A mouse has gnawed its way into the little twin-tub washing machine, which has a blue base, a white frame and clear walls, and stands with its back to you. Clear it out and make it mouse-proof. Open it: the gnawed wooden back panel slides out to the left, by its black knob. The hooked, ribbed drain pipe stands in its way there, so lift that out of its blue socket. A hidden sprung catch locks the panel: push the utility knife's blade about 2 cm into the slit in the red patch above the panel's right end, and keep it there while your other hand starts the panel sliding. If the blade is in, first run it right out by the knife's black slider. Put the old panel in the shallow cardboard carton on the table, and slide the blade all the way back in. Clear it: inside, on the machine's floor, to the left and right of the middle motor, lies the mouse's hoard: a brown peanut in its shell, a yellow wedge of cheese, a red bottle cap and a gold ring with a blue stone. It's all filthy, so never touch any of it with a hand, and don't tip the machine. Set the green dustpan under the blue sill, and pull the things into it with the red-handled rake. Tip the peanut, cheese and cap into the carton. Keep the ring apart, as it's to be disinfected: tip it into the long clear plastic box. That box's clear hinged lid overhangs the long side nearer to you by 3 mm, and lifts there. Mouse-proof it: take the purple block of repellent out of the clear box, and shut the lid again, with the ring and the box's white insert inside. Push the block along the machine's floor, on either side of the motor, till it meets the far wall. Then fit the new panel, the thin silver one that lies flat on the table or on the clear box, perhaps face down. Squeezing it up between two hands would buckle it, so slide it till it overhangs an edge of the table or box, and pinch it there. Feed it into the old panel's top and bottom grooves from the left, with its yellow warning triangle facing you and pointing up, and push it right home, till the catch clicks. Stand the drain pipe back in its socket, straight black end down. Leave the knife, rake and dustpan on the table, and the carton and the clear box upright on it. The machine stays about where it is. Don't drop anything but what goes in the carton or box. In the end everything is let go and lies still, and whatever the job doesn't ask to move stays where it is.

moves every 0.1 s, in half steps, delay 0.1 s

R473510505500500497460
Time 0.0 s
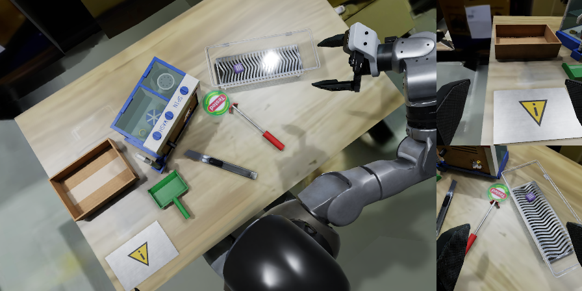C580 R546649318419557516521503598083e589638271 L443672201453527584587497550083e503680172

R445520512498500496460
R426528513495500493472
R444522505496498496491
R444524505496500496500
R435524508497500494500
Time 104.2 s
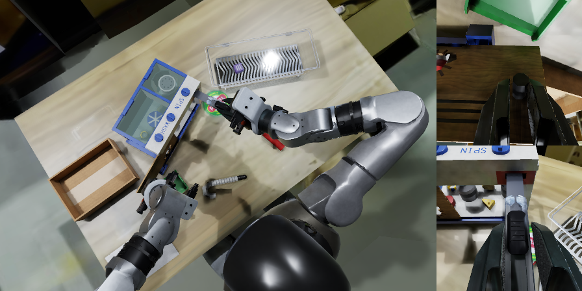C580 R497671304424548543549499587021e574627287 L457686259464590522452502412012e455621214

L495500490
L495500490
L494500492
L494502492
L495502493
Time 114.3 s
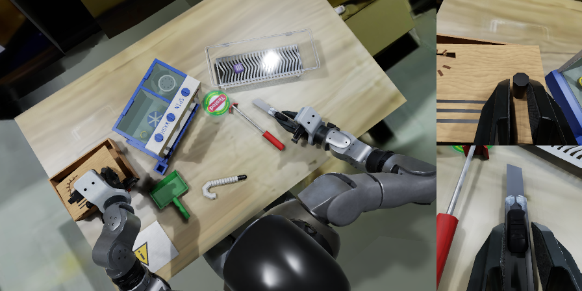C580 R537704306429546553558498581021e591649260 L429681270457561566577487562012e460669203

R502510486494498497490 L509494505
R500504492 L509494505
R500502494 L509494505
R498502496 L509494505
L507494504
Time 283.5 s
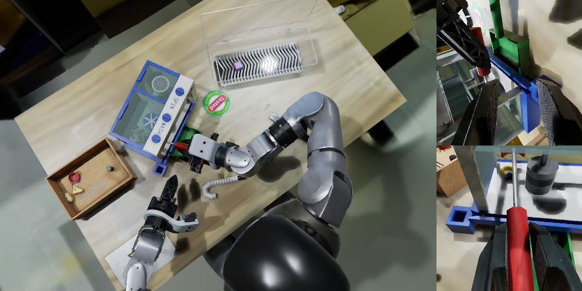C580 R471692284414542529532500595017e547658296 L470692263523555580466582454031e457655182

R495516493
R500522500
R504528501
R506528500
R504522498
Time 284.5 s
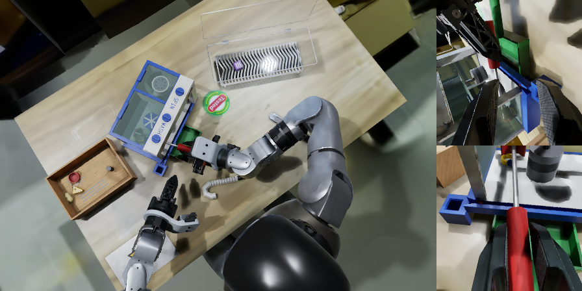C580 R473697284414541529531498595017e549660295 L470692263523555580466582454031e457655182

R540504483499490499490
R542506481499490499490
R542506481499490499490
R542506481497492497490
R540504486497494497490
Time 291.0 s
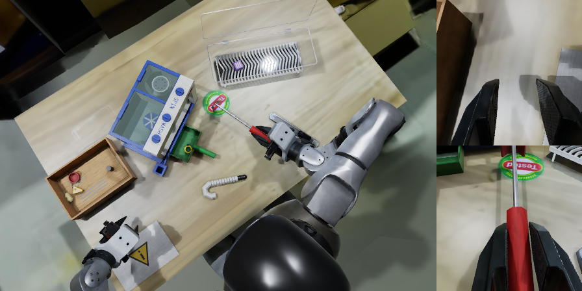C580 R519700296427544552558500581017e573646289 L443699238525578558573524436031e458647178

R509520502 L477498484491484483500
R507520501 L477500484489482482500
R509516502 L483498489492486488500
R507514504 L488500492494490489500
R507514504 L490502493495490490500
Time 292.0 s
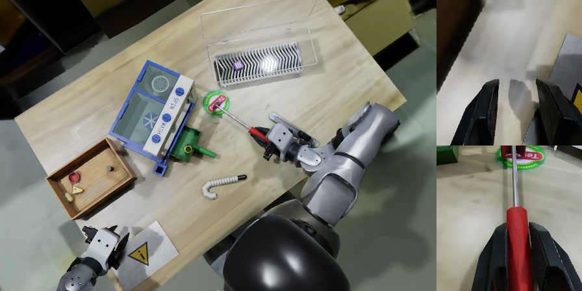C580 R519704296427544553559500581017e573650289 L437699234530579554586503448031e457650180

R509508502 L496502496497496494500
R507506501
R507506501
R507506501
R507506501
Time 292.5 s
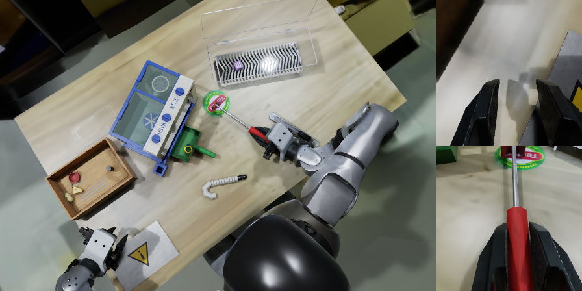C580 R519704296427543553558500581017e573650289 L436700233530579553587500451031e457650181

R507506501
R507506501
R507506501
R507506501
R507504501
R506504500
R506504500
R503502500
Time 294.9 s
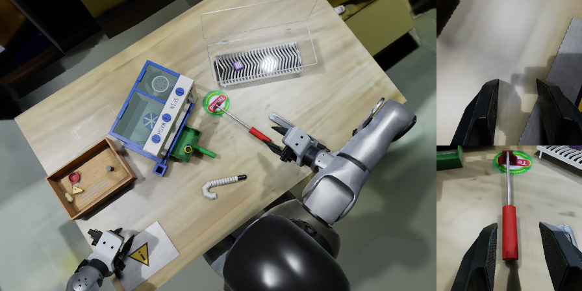C580 R527695292428544554560499580035e576641288 L438706231530578555587501450031e458653179

R500498494 L523508467
R500500494 L523510467
R500500494 L521510465494500497500
R501500496 L521512465494500497500
R503500494 L523512464494500497500
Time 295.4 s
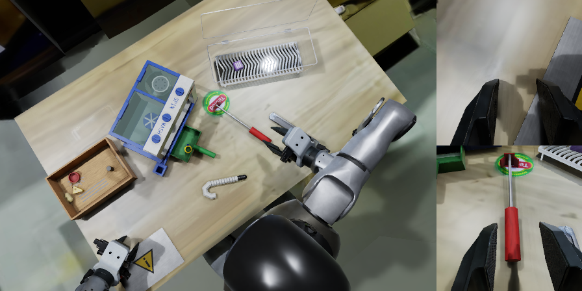C580 R527694292428544554559499580035e576641288 L442706226530577556587503450031e460649175

R501500496 L524514462491500498500
R501500496 L525514461491500498500
R501500496 L525514461493500496500
R503500494 L525514458493500496500
R501500496 L519514468491498495500
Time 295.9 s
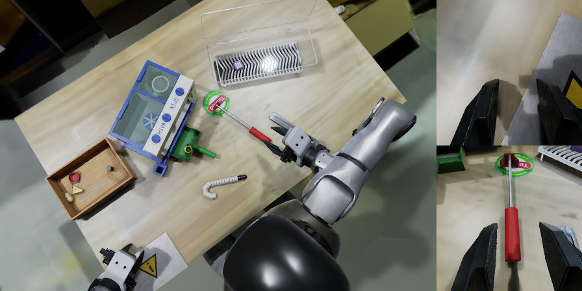C580 R527694292428544554560499580035e576641288 L445706221530577556586503450031e462646171

R501500496 L513514477490498496500
R500500494 L507486487493496496500
R501500496 L502456491494496495500
R501500496 L501458499497496494500
R503500494 L508472500508486486500
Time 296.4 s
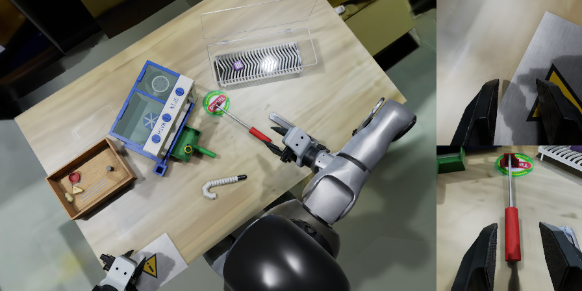C580 R527694292428544554560499580035e576641288 L447702219530579554587500451031e463641170

R501500496 L518484492515476478500
R501500496 L522486485519470474500
R501500496 L522488488520468475500
R503500494 L522492488520466475500
R501500496 L522494485520466475500
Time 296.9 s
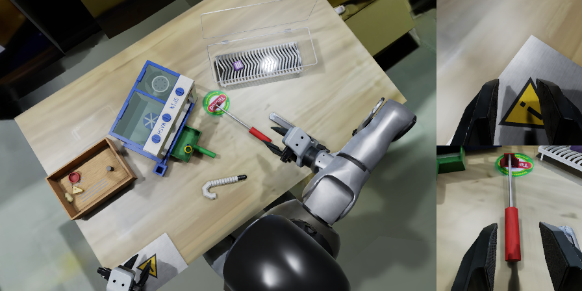C580 R527694292428544554560499580035e576641288 L451698217532566568594489466031e465638168

R501500496 L522494485522466474500
R501500496 L522494482519466474500
R501500496 L523496483520466472500
R501500496 L528498482520466472500e518514481
R501500496 L528498482519468471500
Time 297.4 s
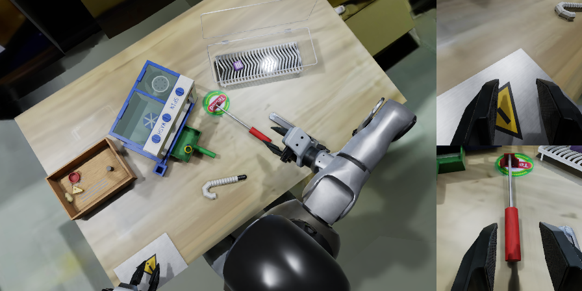C580 R527694292428544554560499580035e576641288 L456697214524548584596473488031e467638166

R501500496 L525492485519468474500
R501500496 L521488489522470476500
R501500496 L528494482520468472500
R501500496 L530500479517468470500
R501500496 L534500477516468468500
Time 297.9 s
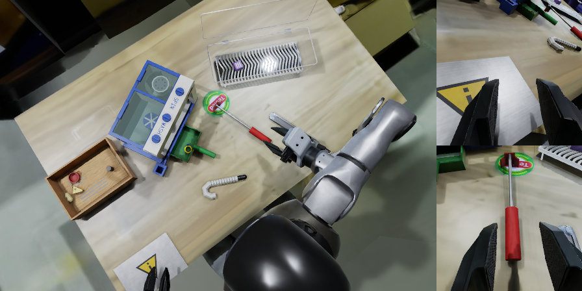C580 R527694292428544554559500580035e576641288 L461695211509529595590456505031e472642162

R501500496 L534500477516468468500
L534500477517468467500
L536500479519468468500e550516472
L536500479519470468500e555514472
L533496482517470470500
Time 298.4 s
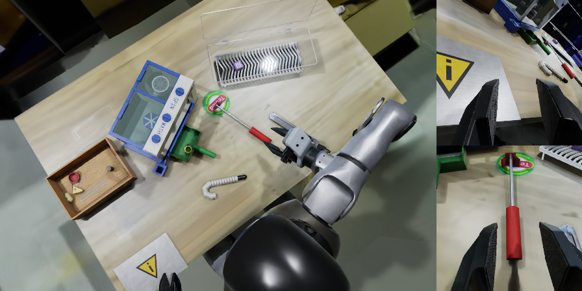C580 R527694291428544553559500581035e576641288 L466695207488514598575436518031e479647158

L529492486519472471500
L535496483519470468500
L536498482520470467500e566506482
L537498480518470465500e573502483
L538496483519472468500
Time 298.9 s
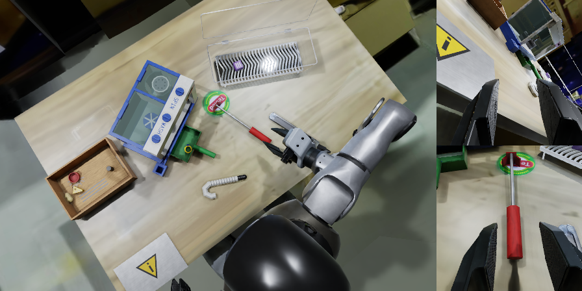C580 R527694291428544553559500581035e576641288 L471693204465503594555420523031e490650154

L538492489520474469500
L539496484521472468500
L539498481521470465500e566492499
L540498483520470464500e574488503
L539496484520472467500
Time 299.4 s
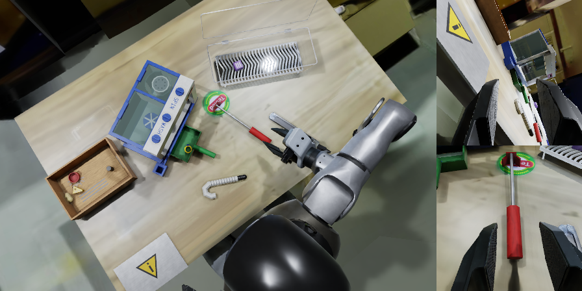C580 R527694291428544553559500581035e576641288 L476692200443497582532407519031e503650153

L537494493519478471500
L532496492515482475500
L531498490512482475500e549482509
L529498492512484478500e551482512
L527498495513486480500
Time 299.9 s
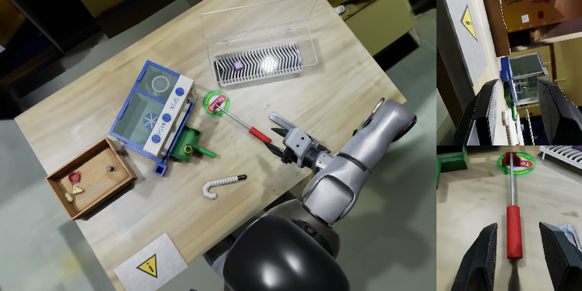C580 R527694291428544553559500581035e576641288 L479691197429497570515402511031e513649154

L524498500511492483500
L525498496512486481500
L524498492515478478500e549480518
L524498492515480478500e552478521
L520498496508490483500
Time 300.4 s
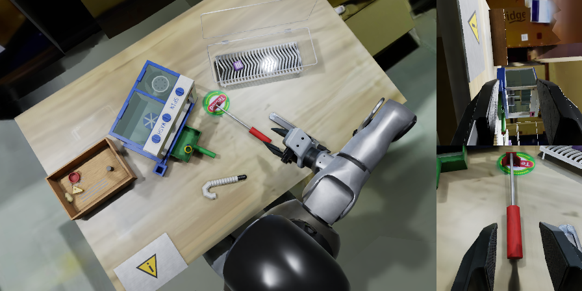C580 R527694291428544553559500581035e576641288 L481691196420497559505400503031e520648156

L517498505504502490500
L517500505501502493500
L519500503498502493500
L519500503498502493500
L519500503498502493500
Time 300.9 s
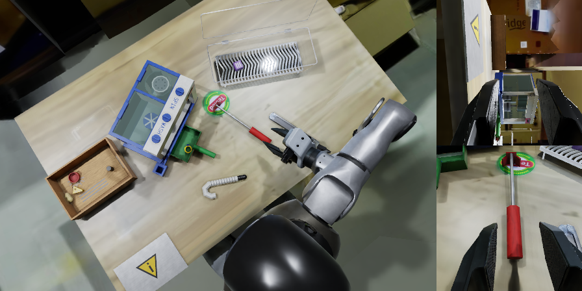C580 R527694291428544553559500581035e576641288 L481690196418498557503400500031e524647158

L517500502500502492500
L517500502500502492500
L517502502500502492500
L517502502498502493500
L517502502498502493500
L517502502498502493500
L519502503500502492500
L519502503500502492500
L516500504
L513500504
L513500504
L513500504
L513500504
L514500502
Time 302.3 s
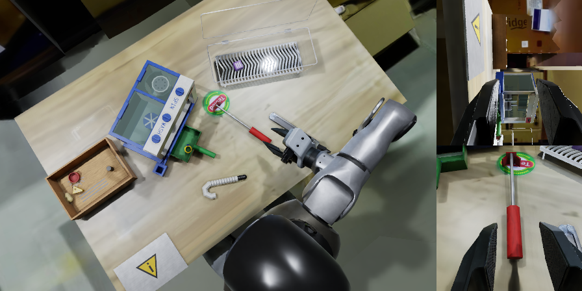C580 R527694291428544553559500581035e576641288 L482690195418499557501400501031e524646158

L510500504
L506500503
L504500501
L504500501
L504500501
R485496505506486503500 L502502507493512507500
R472494510512470508500 L498502511486522515500
R467492516516462509500 L496504513481530521500
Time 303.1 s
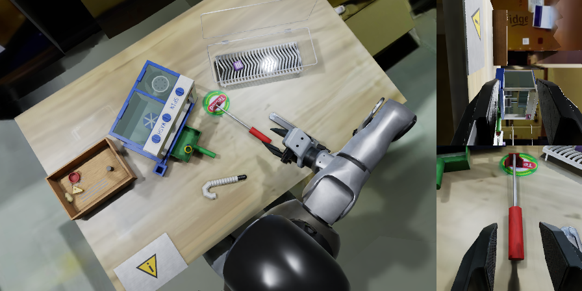C580 R526694291424542550555499584035e575641288 L482690197421499561502400502031e523646158

R470494518517462508500 L492504512480530522500e499508501
R465490520519460509500 L492504512478532524500e503508503
R464490521517460511500 L491502513478532524500
R467490524519462512500 L492502514480534522500
R467490524520462510500 L491502513481532523500
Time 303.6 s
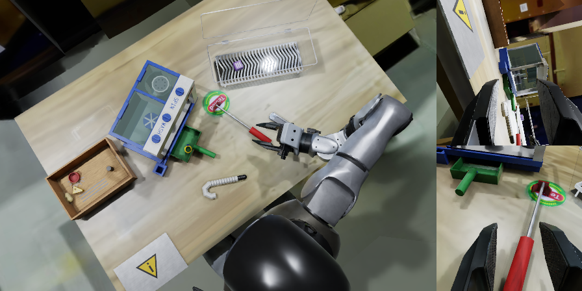C580 R518692292409532526525492596035e573640290 L480691200437497578521403513031e521648157

R467488521522462512500 L489504512480530525500
R468486523523464510500 L491504510480530525500
R471486522526466510500 L491504510480530525500
R471486525529468510500 L488504510480530525500
R473484524532468510500 L486502512480530525500
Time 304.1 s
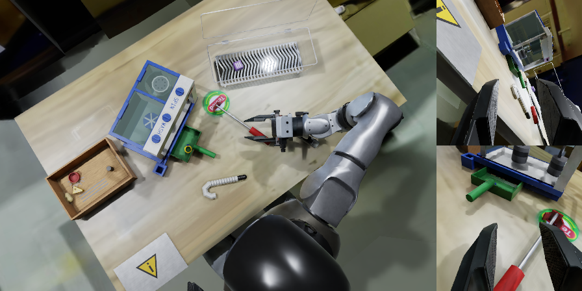C580 R512691294403523500495478597035e570643292 L478691203459499591541411518031e514649154

R474484522533470511500 L486502512480530525500
R477484522536470511500 L486502512481528526500e474500495
R478484518539470511500 L485500513483530528500e476502497
R482482516540472510500 L484502515481530526500
R484482515541474511500 L484502515481530526500
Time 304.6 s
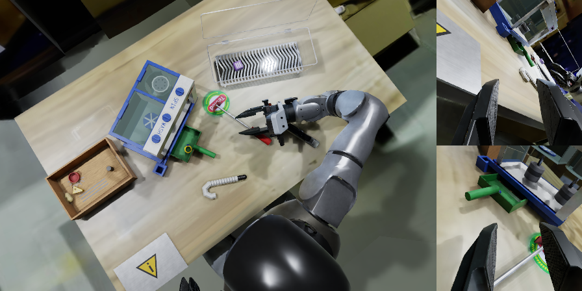C580 R508690296404520481474456586035e567647293 L476692206480508598561423518031e507649153

R485482513541476511500 L482502516484530526500
R484482515543476512500 L482502516484530526500
R484480515543478512500 L479504516483530528500
R484480515543478512500 L479506516483528528500
R484480515543478512500 L477504519484528529500
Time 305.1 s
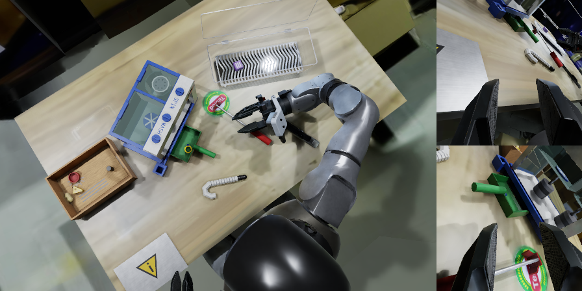C580 R507690296408523467460434563035e564650294 L473694210502519598577437511031e498648152

R481478515544478514500 L477504519484530529500
R481478515544478514500 L475504521484530529500
R482476513544478514500 L475504521486528527500
R479478511544476514500 L474506522486528527500
R476478508543476515500 L473506524487530529500
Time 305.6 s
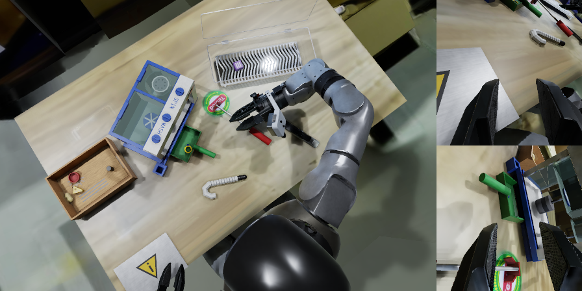C580 R506689296415530457454417532035e562650295 L470695214519533592589454498031e489648154

R472480504542476514500 L473506524486530530500
R472480501542476514500 L473508521484528529500
R467480500544476514500 L471506522484528529500
R465482497544476514500 L470504527484528529500
R462482494543478512500 L469504528484526529500
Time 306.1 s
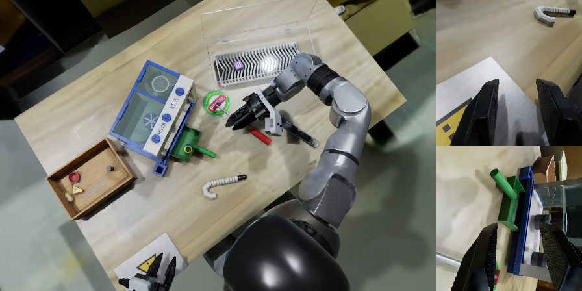C580 R503690294423541450454411498035e561650296 L465697219532549581594471481031e479647158

R460484493543478512500 L466502531486524530500e464504524
R459484489543478512500 L463500534487524532500e466508525
R457484488543478512500 L460498534486524533500
R464480494530486512500 L471498522488516522500
R467482497527488509500 L475498518489514517500
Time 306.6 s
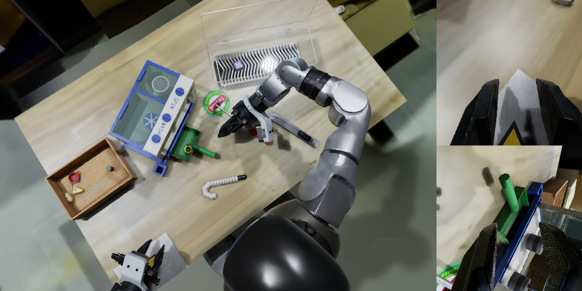C580 R498692290432553450459416465035e561649296 L458698226534564569593489465031e471648163

R470484497526488507500 L474498519489512517500
R469486493524486509500 L471494522492514520500
R473486494517490508500 L476496514494508516500
R477486495514492508500 L481496512495508512500
R479486497514492508500 L481496515495506512500
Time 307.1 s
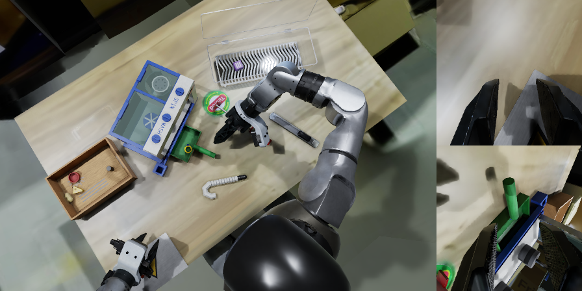C580 R496693288438562452463423449035e559649297 L455699229533573560590495457031e467649167

R477486495514492508500 L481494515496506513500
R477486495513494507500 L484496512496506510500
R479486497512494508500 L484492515499508510500
R479486497512494508500 L482492516499506510500
R479486497512494508500 L479492514498506511500
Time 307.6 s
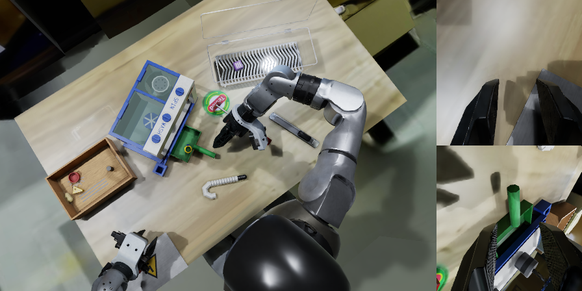C580 R495695286442567453466428440035e559649297 L454701231533577554587497452031e465651170

R479482499506496508500 L484490512500504508500
R479480502503498508500 L485488511502500507500
R482478505502500510500 L486486509503498506500
R483480506500502508500 L488484510506500505500
R482478505500502508500 L486484512506500505500
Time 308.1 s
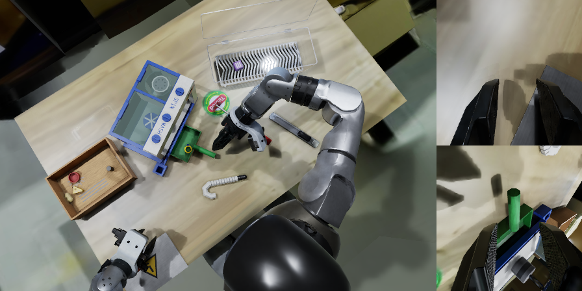C580 R495696285443568454467430437035e558649297 L453702231533579551587496450031e464652171

R482478505502502510500 L486484512506500505500
R482478505502502510500 L486484512506500505500
R482476505500502508500 L486482512506500505500
R483476506500502508500 L486482512506500505500
R483476506500502508500 L486482512506500505500
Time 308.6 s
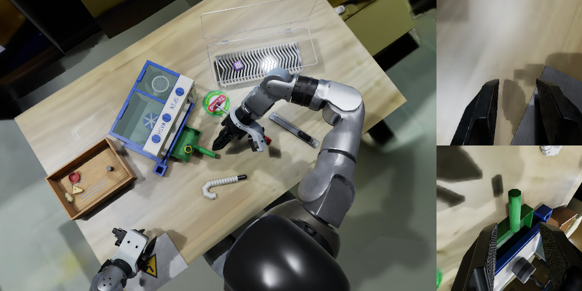C580 R495696285443568454467430436035e558649297 L454702231533579551586496450031e464652171

R482476505500502508500 L485482513507500507500
R482476505500502508500 L485482513507498507500
R482476505499502510500 L488486510506498505500
R482474505499502510500 L489486509504500504500
R482474505499502510500 L489486509
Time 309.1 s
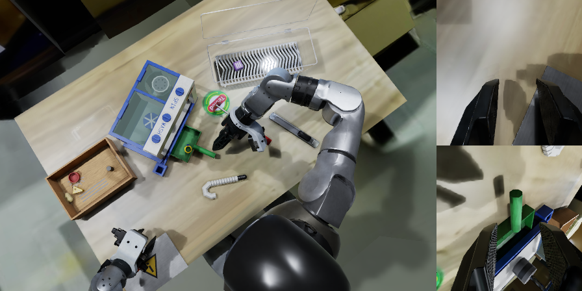C580 R495696285444569454467431436035e558649297 L453701231533579552586497450031e464652171

R480476506500502508500 L489488509504500504500
R480476506500502508500 L490490507
R483476506500502508500 L492488509
R482476505499502510500 L492488509
R482476505499502510500 L492490509
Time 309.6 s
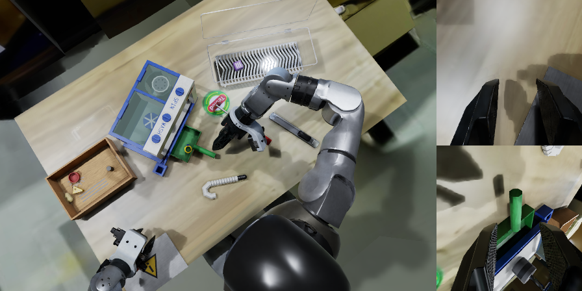C580 R495696285444569454467431436035e558649297 L453701232532579552586498450031e464652171

R482476505499502510500 L493490507
R482478505499502510500 L490490507
R483478506500502508500 L492488506
R483478506500502508500 L490488507
R483478506500502508500 L492488509504500504500
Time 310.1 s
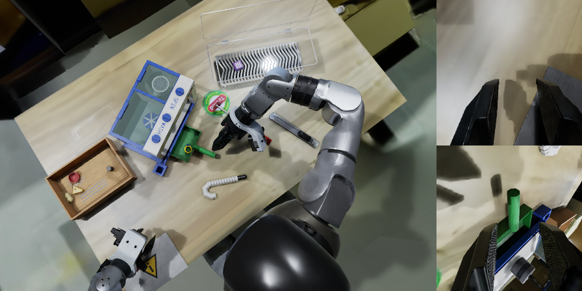C580 R495696285443568454468430436035e558649297 L453701231533579552586497450031e464652171

R483478506500502508500 L492488509504500504500
R483478506500502508500 L492488509504500504500
R483478506500502508500 L490488507504500504500
R483480506500502508500 L492488509504500504500
R489486503500502506500 L492488509504500504500
R493492502 L490488507504500504500
R494492500 L490488507
R496494499 L490488507504500504500
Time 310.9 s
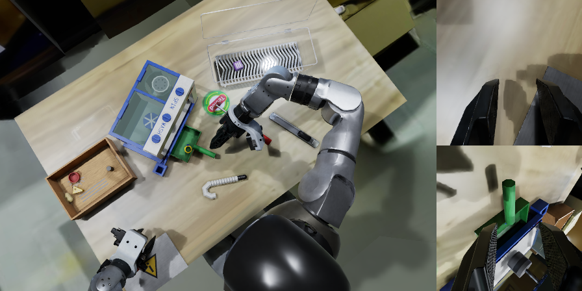C580 R493694286441567455469430436035e558649297 L453701231533579552586497450031e464652171

R494494500 L490488507
R494494500 L490488507
R496494499 L490488507
R497494500 L490488507
R497494500 L490488507
R496494499 L490490507
R496494499 L493494505
R497494500 L497496503
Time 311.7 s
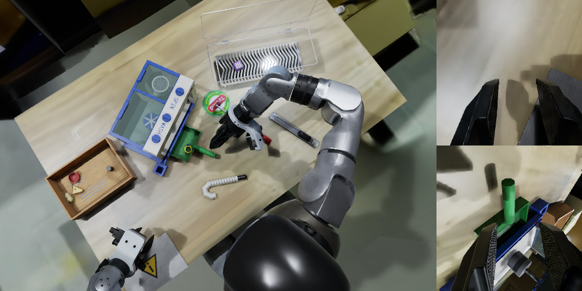C580 R493694286441567455469430436035e557649297 L452700232532579553586499450031e463652171

R497494500
R497494500
R496494499
R497496500
R484516491 L502520504
R470536483500498503500 L503542508
R464556480 L504542504
R465562484504498498500 L503530497
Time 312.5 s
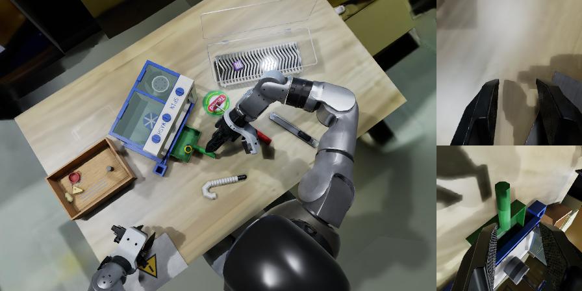C580 R489697283440565453471428437035e555652297 L453703233532578554586499449031e464654172

R479542494 L503518494
R493522502 L504518496
R500508503 L509512490
L512508484
L518508478
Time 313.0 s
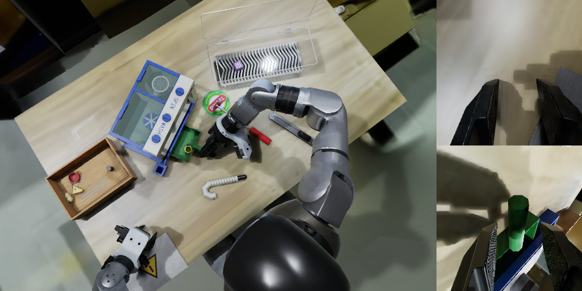C580 R486703282441566454470429436035e552656296 L453706233531578554586502449031e464656172

L519508474
L520508475
L522508474496498496500
L522508474494498495500
L521510471494498495500
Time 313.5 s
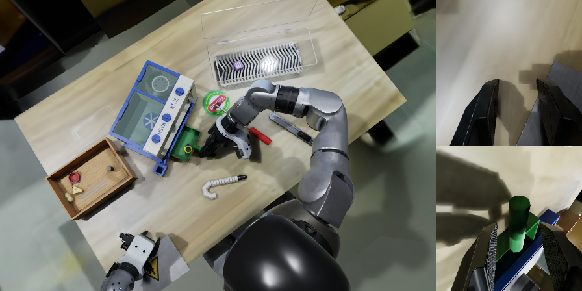C580 R486703282441566454471429436035e552657296 L455706229529578555586503449031e466652168

L521510471496498496500
L521510471496500496500
L521510471494500495500
L521512471494498495500
L516510477494498495500
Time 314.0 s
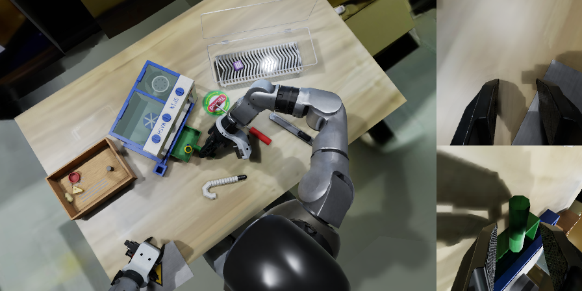C580 R486703282441566454471429436035e551657296 L458706225529578555586504449031e468649166

L512510484494498495500
L509512487493498493500
L509512484493498493500
L509512484493498493500
L509512487494498495500
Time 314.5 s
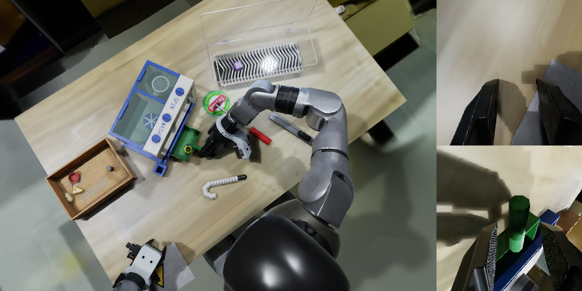C580 R486703282441566454471429436035e551657296 L459706224530578555586504449031e469647165

L508504486494498495500
L507496487493498496500
L508492488494498495500
L504492496e504498496
L504490501e504500496
L501490501
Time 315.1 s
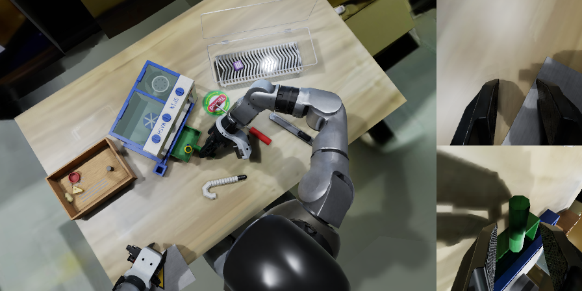C580 R486703282441566454471429436035e551657296 L460705222530579553586501449031e469645165

L503490500
L503488500
L504488498
L503490500
L501494501
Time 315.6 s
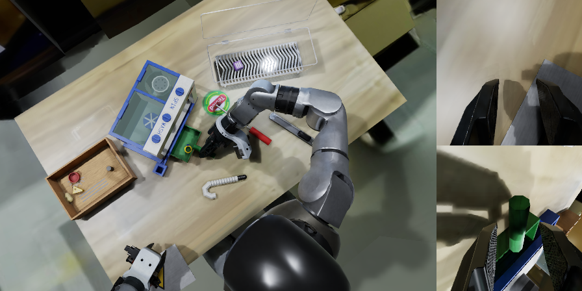C580 R486703282441566454471429436035e551657296 L460702222530579553586500449031e469644164

hold
hold
hold
hold
hold
hold
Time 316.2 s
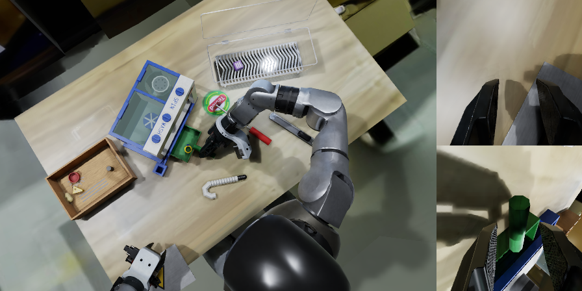C580 R486703282441566454471429436035e551657296 L460702223531579553586500450031e469643164

R500500500500500500465
R500500500500500500465
R499494499497500503479
R500496503499500501488
R500498503499500501488
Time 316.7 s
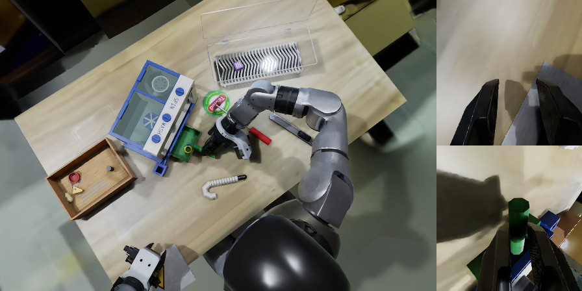C580 R486704281442566453471429436013e551657296 L460702223531579553586500450031e469643164

R500498503500500500488
hold
hold
hold
hold
